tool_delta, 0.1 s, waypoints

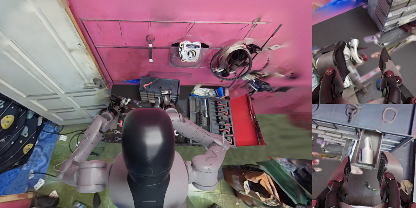R 73 1042 490, -8 61 79, 100 1 10, 47. L -238 1139 508, 43 47 77, 87 0 -48, 50. Camera 1283, 0 91 41, 100 0 0

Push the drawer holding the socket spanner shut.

R488498497502506499476 L500500500500500500499
